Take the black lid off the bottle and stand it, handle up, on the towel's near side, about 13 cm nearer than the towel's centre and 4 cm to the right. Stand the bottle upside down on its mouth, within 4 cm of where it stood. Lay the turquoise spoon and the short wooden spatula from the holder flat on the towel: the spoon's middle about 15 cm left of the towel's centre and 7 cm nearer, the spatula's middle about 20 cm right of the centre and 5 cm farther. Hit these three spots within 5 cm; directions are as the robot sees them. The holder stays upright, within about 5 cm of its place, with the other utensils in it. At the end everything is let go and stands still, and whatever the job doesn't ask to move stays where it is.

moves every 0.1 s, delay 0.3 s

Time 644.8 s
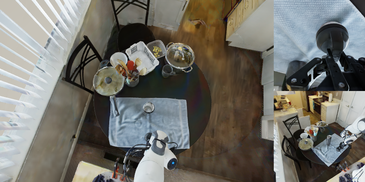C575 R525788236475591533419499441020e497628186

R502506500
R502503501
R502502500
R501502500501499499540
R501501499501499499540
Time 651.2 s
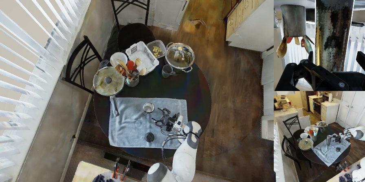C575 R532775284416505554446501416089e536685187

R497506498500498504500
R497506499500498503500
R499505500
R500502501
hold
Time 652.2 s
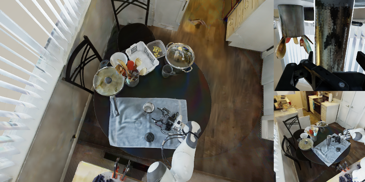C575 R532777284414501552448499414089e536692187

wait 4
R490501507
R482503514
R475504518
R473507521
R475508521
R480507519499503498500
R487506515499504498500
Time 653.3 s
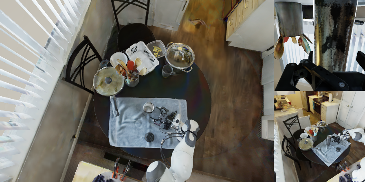C575 R527776286413499550450500413089e535692188

R491505513499504498500
R493504511500504498500
R493504511500504498500
R492504512500504498500
R493504511500504497500
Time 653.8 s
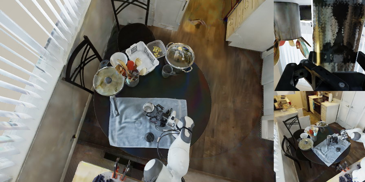C575 R520777290413499549451499413089e532692191

R493504508500504497500
R493504504500504497500
R495504503500504497500
R497504503500504497500
R498504504500504497500
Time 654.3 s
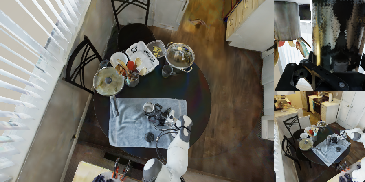C575 R518777292413498549451498413089e532692192

R499504504501504497500
R499504504501503496460
R500505504501503496460
R500504504500503497460
R500504504500502497460
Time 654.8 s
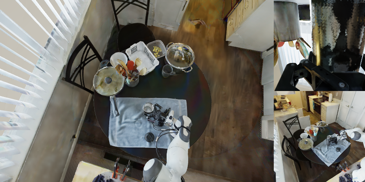C575 R517777292413498550450498413087e532690192

R500504503500501498460
R500504501
R500504501
R501504500
R501504500
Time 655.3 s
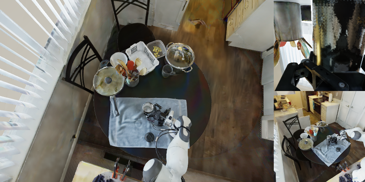C575 R516777293415500552448499415086e531688192

R501504500
R501504500
R501504500
R501504500
R500504500
R500504500
R500504500
R500504500
R500504500
R500504500
R500504500
R500504500
R500504500
R500491500497500501490
R500477500495500502490
R500471500491500504490
R500464500489500507490
R499464499470500520490
R498468498453500532490
R497473498442500539490
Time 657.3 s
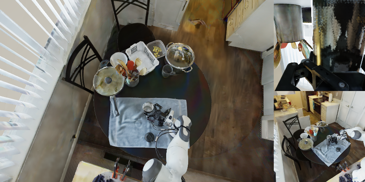C575 R517776293415503553447497415086e531686193

R496477498453500533490
R496477498450500535490
R496477499444500539490
R497476499439500543490
R497475499453500535490
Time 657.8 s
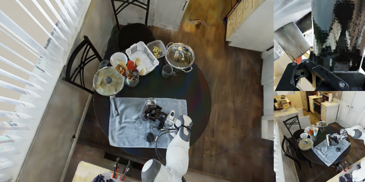C575 R518774293415505553455441433086e530681193

R496474498450500537490
R496474498444500540490
R496474498439500544490
R496473498452500536490
R495473497450500538490
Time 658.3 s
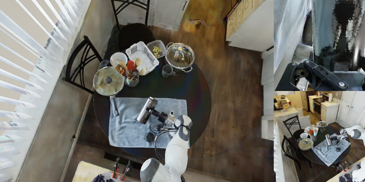C575 R518775293415506552485402488086e529680195

R495473497446500541490
R495473496456499535490
R495472496452499538490
R495471496448499540490
R495471497457499535490
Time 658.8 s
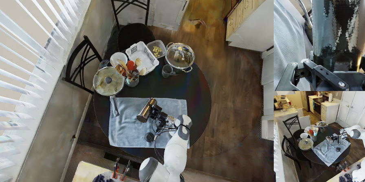C575 R518776293415507553524417550086e527679196

R495471497453500537490
R495485497462499532490
R494496497471499527490
R494502497481498521490
R495505498488498517490
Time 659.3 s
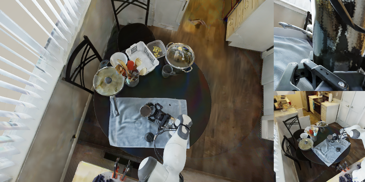C575 R518776293415506553548468582086e527679196

R497504501492498515490
R499501503495498513490
R499496504496498512490
R499490504497498512490
R499493503498497510490
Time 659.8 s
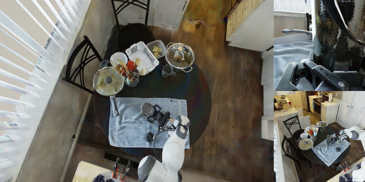C575 R516783291415507553552493585086e526684197

R499495502498497509490
R498498501499498509490
R498501500499498509490
R498503500498498508490
R498503500498498508490
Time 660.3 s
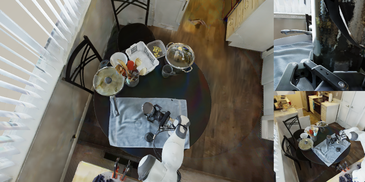C575 R517784292415505553552495585086e527687197

R498503500498498507490
R498503499498498507490
R498503499498499506490
R498503499498499506514
R497503499498499506500
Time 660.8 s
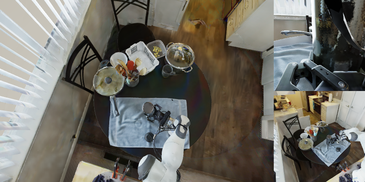C575 R517784292415503552552496585086e527689197

R497503499498499506500
R497502499498499506500
R499496500499499505500
R500489501500499504500
R502487501501499503500
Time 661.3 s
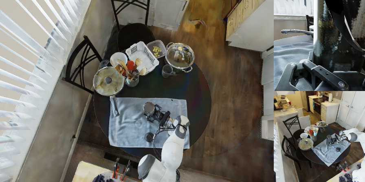C575 R516787292415503552552498585089e527691197

R503488500
R502492499
R501496498
R500498498
R499499498
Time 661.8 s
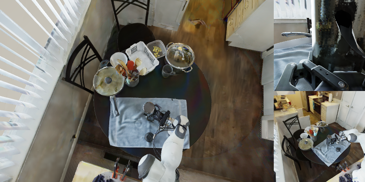C575 R516786293414499551551500586089e527694197

R499500498
R499500498
R499500498
hold
hold
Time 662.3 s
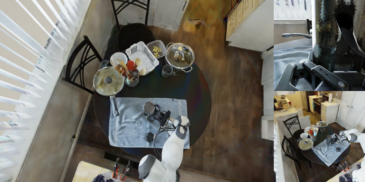C575 R516785292414499551551500586089e527694196

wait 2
R508498494
R518496488
R527491482
R534487479500500499500
R528469482501499496500
R520453487502497492500
R508437493503496489500
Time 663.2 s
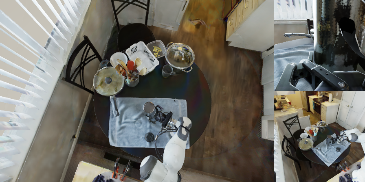C575 R521784289414499551551499586089e529692195

R500427496504495486500
R494423497504495484500
R491424496505496483500
R484434505506496480500
R478443514507496477500
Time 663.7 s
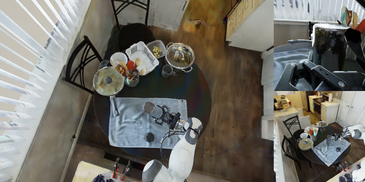C575 R530765286413504548548492587089e530677192

R471467525507497476500
R467487532506497477500
R467501535506497478500
R469510537506497480500
R472512538507497481500
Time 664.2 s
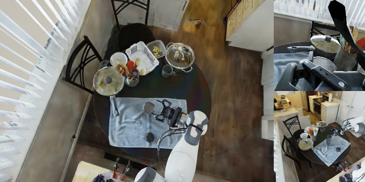C575 R525739291412520543538476589089e521652191

R475512540507497481500
R484509530506498485500
R485507533506498485500
R484506537507497484500
R481507543508497482500
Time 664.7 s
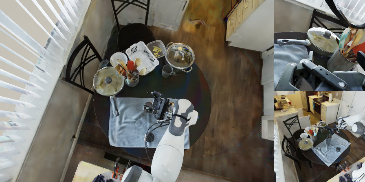C575 R512740304416535540528464589089e511647196

R485506536506497486500
R482506539506497486500
R482506540507497485500
R483507542507497485500
R484508539507497486500
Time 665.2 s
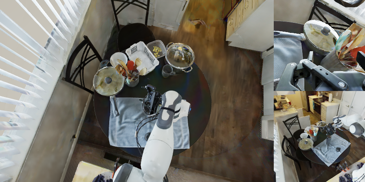C575 R504741314420546539518456588089e504646199

R486509536506497488500
R490510533506498489500
R493510530505498491500
R495510527505498492500
R496509525504498493500
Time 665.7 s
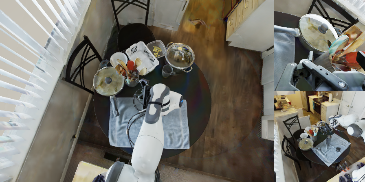C575 R496741324426555539508450586089e498647202

R497509524504499493500
R497509523504499493500
R497509522504499494500
R497508522504499494500
R498508520503499494500
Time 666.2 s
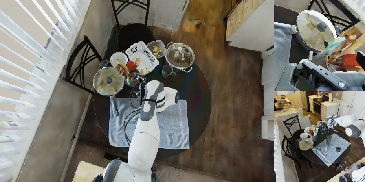C575 R494741328429558539503447585089e496648204

R500508518503500495500
R501508516503500496500
R502508514502500497500
R502508514502500497500
R502507513502500497500
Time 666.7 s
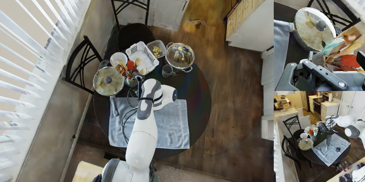C575 R492742331430560539500446584089e495650205

R501506512502500497500
R500504509
R500502506
R500500502
hold
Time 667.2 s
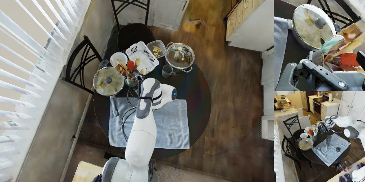C575 R492743333432561539499445584089e494652206

R501498499
R500498498
R500498498
R499498498
R499498498
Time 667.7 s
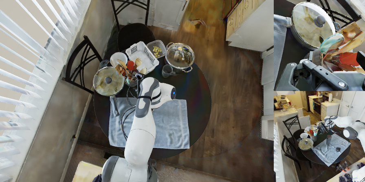C575 R493744335432562540498445583089e494653207

R499498498
R499498498
R499498498
R491506504500501501490
R484513508499501502490
R483514508499501501493
R481518511
R483518513
R485516514
R487514514
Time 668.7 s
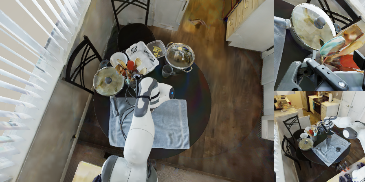C575 R489746335432561540499445583078e493654208

R492510513
R494509512
R495508512
R494508512
R493509513
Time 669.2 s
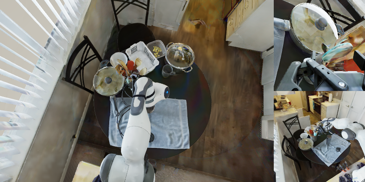C575 R484750337432562539498445584079e491657210

R492509513
R493508512
R495507511
R497505510
R498504509
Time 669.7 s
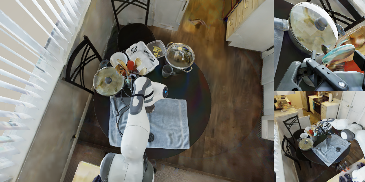C575 R482752339432562539498445583079e490659211

R498503508
R498503508499502501460
R498503507499501501460
R499502505499501501460
R500502503499500501460
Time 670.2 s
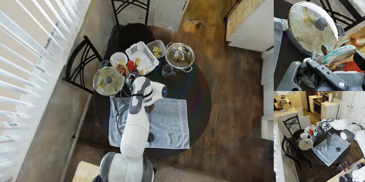C575 R482753340432562540498445583078e490660211

R501504499499500500460
R501504498499500500460
R501504497499499500460
R501504497
R501504497
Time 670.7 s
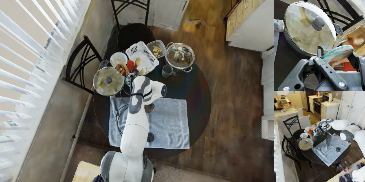C575 R481753342432561541500445583059e490662212

R501504496
R501504496
R501504496
R501504496
R501504496
R501503496
R501503496
R501503496
R501503496
R501503496
R501503497
R501503497
R501503497
R501503497
R501503497
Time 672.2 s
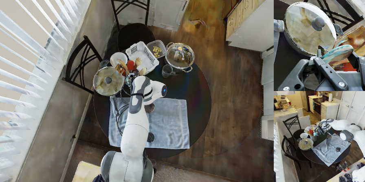C575 R481753342431561540500445583059e490661212

R500493492
R498482487
R495468478
R493454469
R489441461
R486432456
R484428453
R486444459
R486446458
R486443457
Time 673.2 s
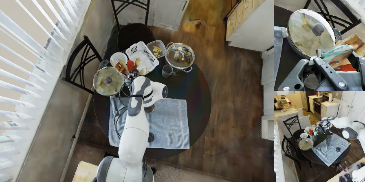C575 R480742336431561540501446584059e489651207

R485436456
R485424458
R487437465
R488434466
R486437461499500495490
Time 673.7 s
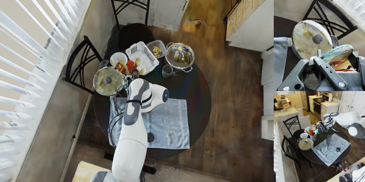C575 R477726327431561539500446584059e486635198

R484434454497501490490
R481448447495501484490
R479463443494502479490
R479487444493502480490
R478505445492502483490
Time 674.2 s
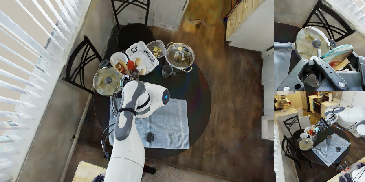C575 R475707318435566537496449586059e482623186

R479515448492501486490
R482522452492501489490
R483523456492501493490
R482523459492500495490
R486514468495500496490
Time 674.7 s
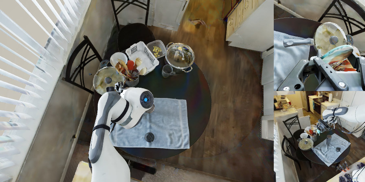C575 R468707302452584526485463592059e475614173

R485514470495500497490
R483516470494500497490
R480520468493500498490
R482515473495499498490
R481517473494499498490
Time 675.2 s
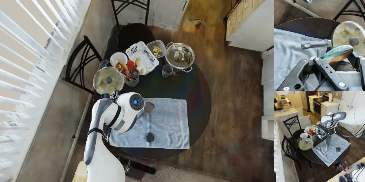C575 R464720291457589514483477596059e474614172

R481520473493499498490
R479524470492499498490
R482518475494499499490
R482519474494498498490
R483520474493498497490
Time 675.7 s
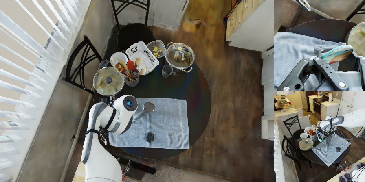C575 R459731281459591503482489598059e472615174

R482524471492498497490
R483518476494499498490
R485521476495498496490
R487523476495498494490
R487527474495498492490
